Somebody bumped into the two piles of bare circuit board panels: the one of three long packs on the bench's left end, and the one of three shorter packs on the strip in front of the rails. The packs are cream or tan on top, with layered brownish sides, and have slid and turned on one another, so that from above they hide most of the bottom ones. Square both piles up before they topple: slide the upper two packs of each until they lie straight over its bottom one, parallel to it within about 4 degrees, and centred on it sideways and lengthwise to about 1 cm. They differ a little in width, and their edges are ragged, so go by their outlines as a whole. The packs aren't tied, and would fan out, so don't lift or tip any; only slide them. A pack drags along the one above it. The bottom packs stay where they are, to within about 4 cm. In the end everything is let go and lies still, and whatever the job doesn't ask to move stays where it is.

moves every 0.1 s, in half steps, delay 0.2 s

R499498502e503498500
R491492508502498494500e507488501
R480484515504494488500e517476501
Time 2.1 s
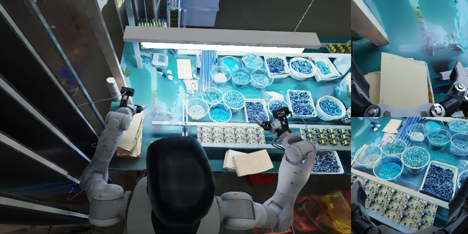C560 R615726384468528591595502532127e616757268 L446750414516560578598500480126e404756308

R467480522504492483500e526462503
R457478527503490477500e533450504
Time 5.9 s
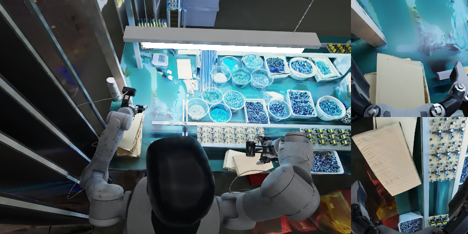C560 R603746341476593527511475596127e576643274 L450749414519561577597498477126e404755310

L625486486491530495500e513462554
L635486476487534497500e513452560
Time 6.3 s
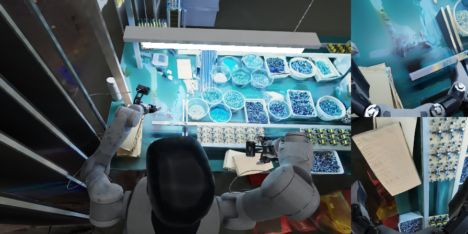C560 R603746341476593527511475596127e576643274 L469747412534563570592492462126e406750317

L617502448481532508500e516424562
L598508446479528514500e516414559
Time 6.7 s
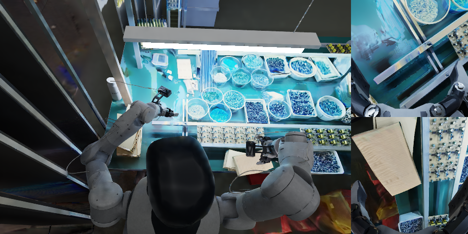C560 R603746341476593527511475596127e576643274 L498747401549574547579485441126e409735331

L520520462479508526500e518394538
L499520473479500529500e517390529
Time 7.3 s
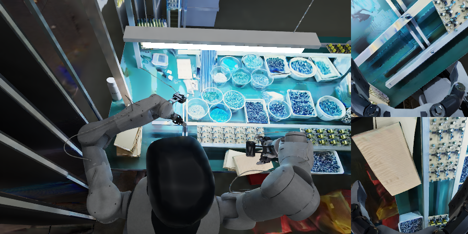C560 R603746341476593527511475596127e576643274 L505752388532592520577486438126e414705341

L426472530494470521500e510402485
L425462532496468517500e506410479
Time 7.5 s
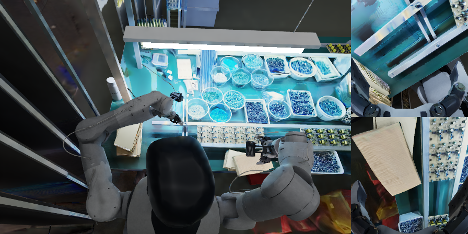C560 R603746341476593527511475596127e576643274 L501752388525595517581488443126e415697341

L427458533499468514500e506420477
L432456533500470513500e506430474
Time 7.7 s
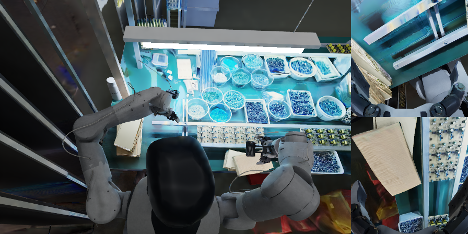C560 R603746341476593527511475596127e576643274 L492749391515598515589493454126e416685339

L440456529501474508500e506442477
L451460522501478506500e502454478
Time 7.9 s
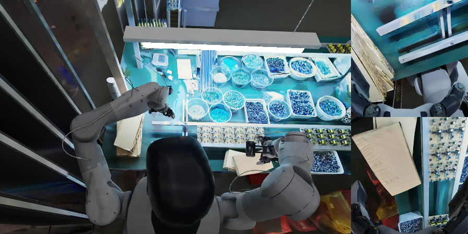C560 R603746341476593527511475596127e576643274 L486745393510598515593496464126e417678337

L462468518502482504500e501466483
L478480511503490503500e500480490
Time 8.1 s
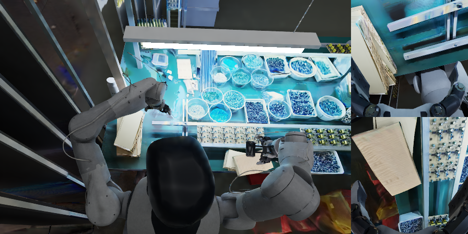C560 R603746341476593527511475596127e576643274 L480741396506599515596498472126e417672335

L491492505e499492494
hold
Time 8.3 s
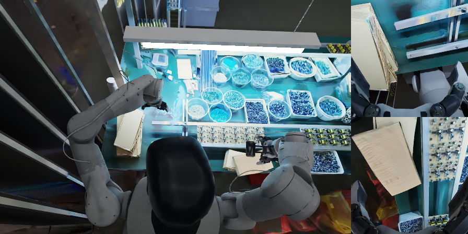C560 R603746341476593527511475596127e576643274 L477738397504599516597499477126e417670333

hold
hold
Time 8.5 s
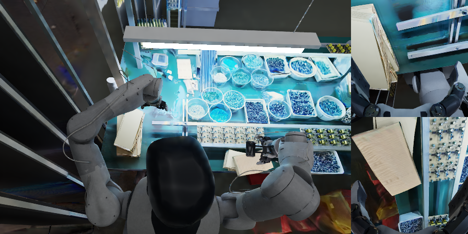C560 R603746341476593527511475596127e576643274 L477738397504598517598500478126e417669333

hold
L495500503502502501500e501498498
L487504513508508506500e501492496
L474510525513516513500e503484493
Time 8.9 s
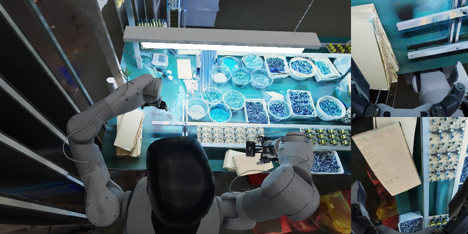C560 R603746341476593527511475596127e576643274 L476738398504598517598500478126e417669333

L461512535518526519500e506476487
L450514542522534523500e507468482
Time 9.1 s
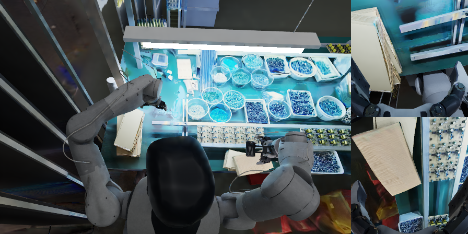C560 R603746341476593527511475596127e576643274 L476738399503598519597502476126e417668333

L442514540521538525500e506462477
L434514534517542527500e509460474
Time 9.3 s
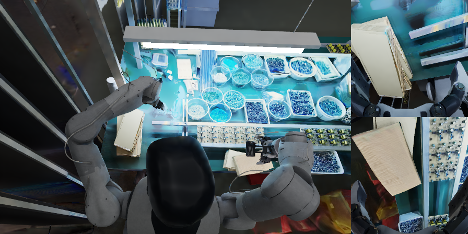C560 R603746341476593527511475596127e576643274 L471739404498596527593512465126e418665331

L427514526513544526500e510458469
L420514513507542523500e508456465
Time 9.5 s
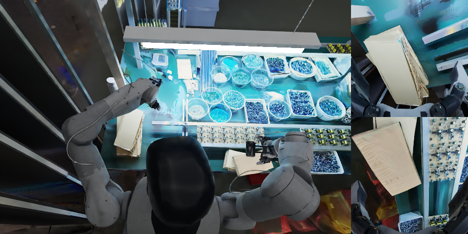C560 R603746341476593527511475596127e576643274 L466741408495594535585522453126e418662328

L413514496501540521500e507456462
L408514480493536518500e507458459
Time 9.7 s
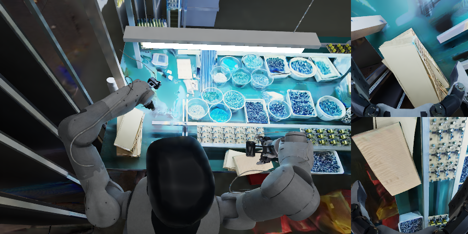C560 R603746341476593527511475596127e576643274 L461742410494592539577529443126e419658326

L407514463489530514500e506460458
L411510451487524507500e506464458
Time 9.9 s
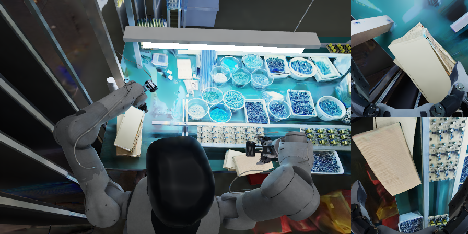C560 R603746341476593527511475596127e576643274 L451744409495591540562535430126e420653322

L419506442483518502500e504468460
L425502440482512501500e506472464
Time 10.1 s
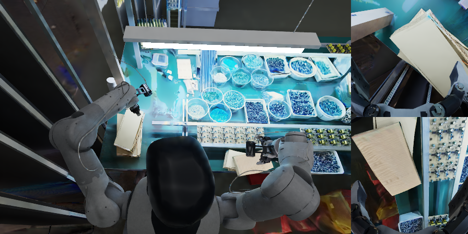C560 R603746341476593527511475596127e576643274 L443745405496593537553533422126e420650318

L439500445484506500500e506478471
L456500456488504498500e503484477
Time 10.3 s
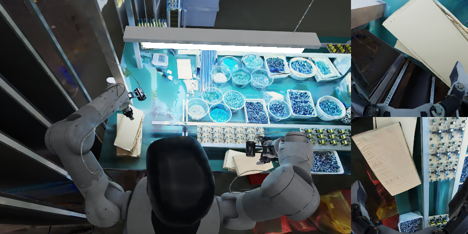C560 R603746341476593527511475596127e576643274 L437746401498595533549529418126e420647314

L473500473493502499500e501490486
L486498489e502496494
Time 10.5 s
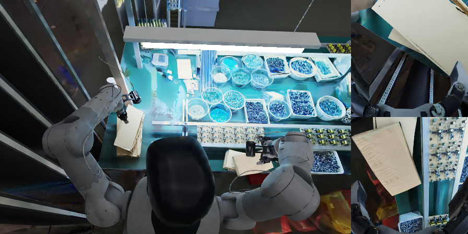C560 R603746341476593527511475596127e576643274 L430746394500597526546523415126e421645311

L497498497
hold
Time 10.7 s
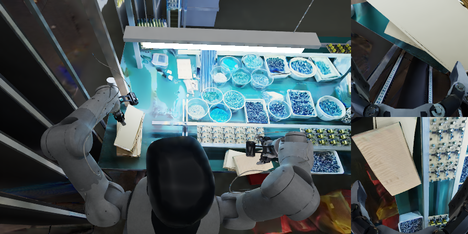C560 R603746341476593527511475596127e576643274 L428746392500597524546521414126e421644310

hold
hold
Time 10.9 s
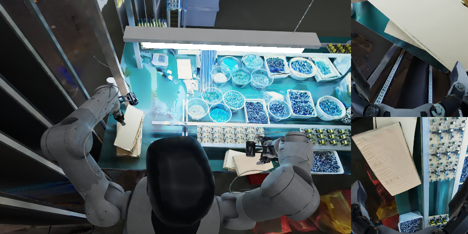C560 R603746341476593527511475596127e576643274 L428746392500597524546521414126e421644310

R502508491501484496460 L494504498500500500460
R505516481501470493460 L487508497500500500460
R500520477499466494460 L481512498500500500460
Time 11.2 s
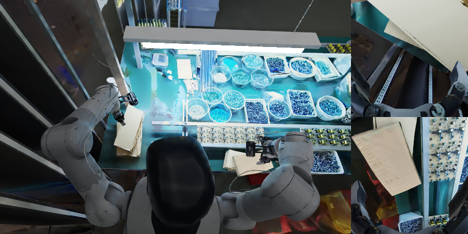C560 R604747340476594526509475596121e576643273 L428746392500597524546521414120e421644310

R500520477498466493460 L481512498500500500460
R500520477499464492460 L481514498500500500460
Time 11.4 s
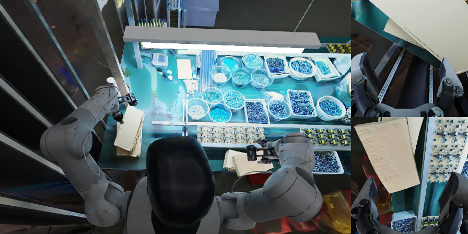C560 R604748338477594523496475597091e578643273 L426747392500597524546522414090e420644310

R500520477501464493460 L481514498500498500460
R500520477501464493460 L481514498498498499460
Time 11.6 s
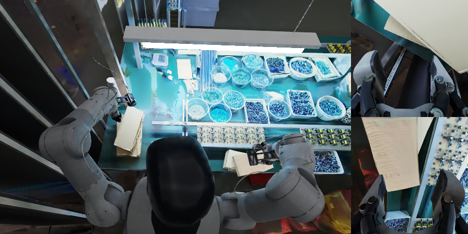C560 R605750336477595520483476596064e579644272 L424747391500597524545522414062e419644310

R502522476501466493460 L483514496498500499460
R502522476498466493472 L481514498500500500473
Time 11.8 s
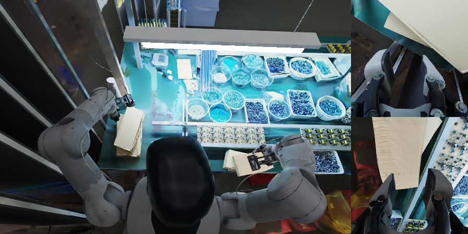C560 R606752333478596517469477592036e580644272 L423749391500597524546522414034e418645310

R502520476498466493489 L481514498500500500491
R500520477499464492500 L483514496
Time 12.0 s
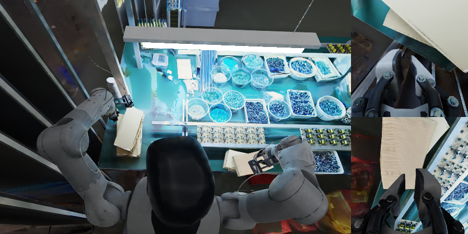C560 R606754331479597514457478588006e581644272 L421750391500597524546522414005e417645310

R499522476501464493500 L483514496
R502522476499466494500 L483514496
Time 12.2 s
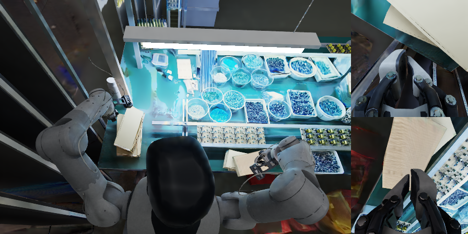C560 R607756328481598511445480581000e582645271 L419751391500597524545522414000e416646310

R503522477498466493500 L481514498
R503522477499466492500 L481514498
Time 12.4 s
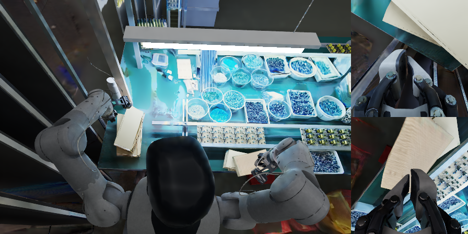C560 R607758326483598508434482573000e582645271 L418752391500597524545522414000e415646310

R502522476499466492500 L481514498
R500522474499466492500 L480514499
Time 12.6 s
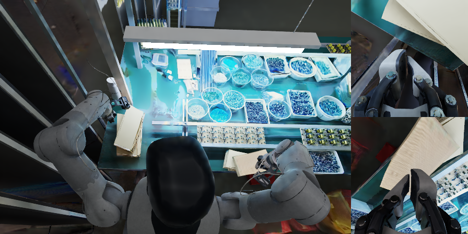C560 R608760324485599506425485564000e583645271 L416753390500597524545521413000e414647310

R502520476501464493500 L480514499
R502520476501464493500 L480512499
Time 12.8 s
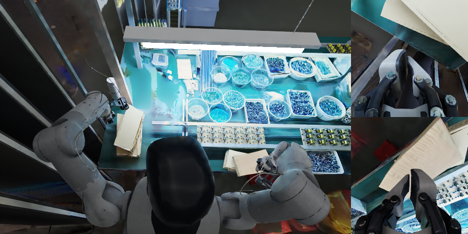C560 R609762321488599504417488554000e583645271 L414754390500597524545521413000e413647311

R503520477499466492500 L480512499
R499520479498470493500 L482512501
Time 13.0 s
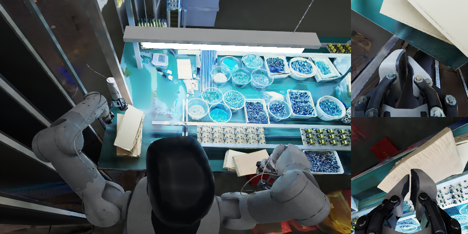C560 R609764319491600502410491542000e583645271 L412755390500597524545521413000e412648311

R499516482499474494500 L484510500
R500514484500478497500 L487508500
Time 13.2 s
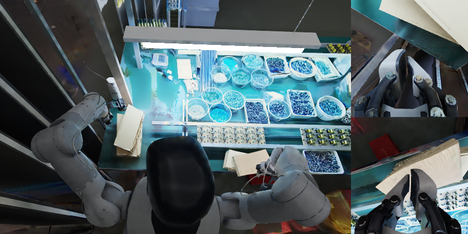C560 R610766317494600501405494531000e583645270 L411756390500597524545521413000e411648311

R498508490501488498500 L492506501
R498508493501490498500 L492506501
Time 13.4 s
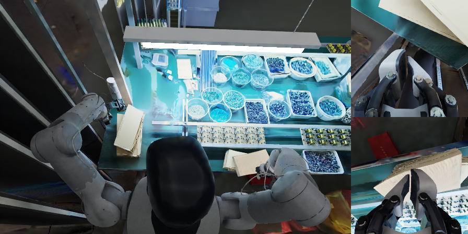C560 R610767315496600500402496522000e583645270 L410757389500597524545521413000e410649311

R499508492500488497500 L492504501
R499510489500486497500 L490506500
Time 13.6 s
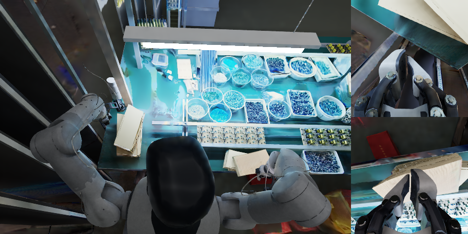C560 R611768314497600500402497518000e583645270 L409757389500597524545521413000e410649311

R499510489500484497500 L490506500
R499508492500488497500 L492506501
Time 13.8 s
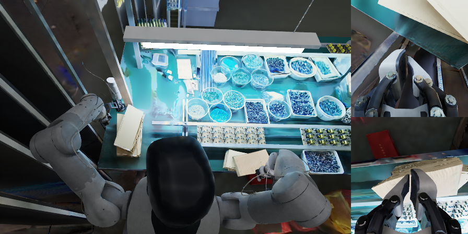C560 R611769313499600500401499513000e583645270 L408758389500597524545521413000e409649311

R498506496 L496504502
R496504499 L497502503
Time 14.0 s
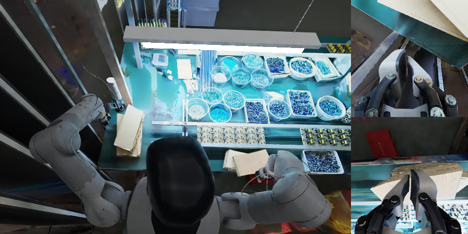C560 R611769312500600500400500507000e583645270 L407758389500597524545521413000e409650311

hold
hold
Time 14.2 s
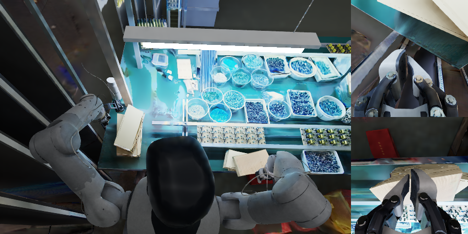C560 R611770312501600500400501506000e583645270 L407758389500597524545521413000e409650311

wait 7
R481500492500506500500 L503530500
R461500484500510500500 L506560499
R470498486 L505552494
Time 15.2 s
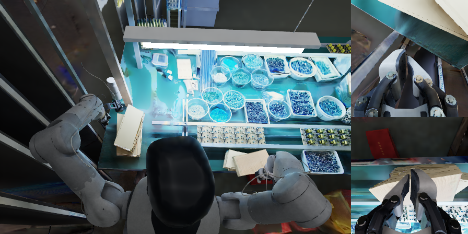C560 R610770312500600500400500507000e583645269 L407759390500597524546522414000e409650312

R489526494 L503552493
R500554500 L504562498
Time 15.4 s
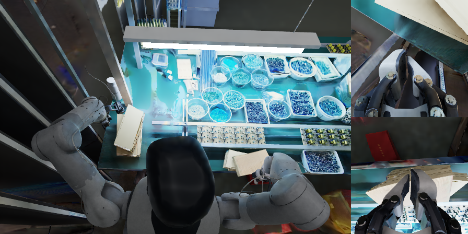C560 R606770310500600500401500510000e581644269 L407765390499597525546522414000e408652314

R495546493 L502550494
R496546492 L503550497
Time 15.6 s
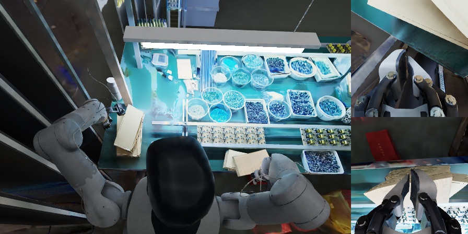C560 R606773311501600501401501510000e582645270 L407770390500597525546522414000e408655316

R503560497 L502560501
R499546494 L501550496
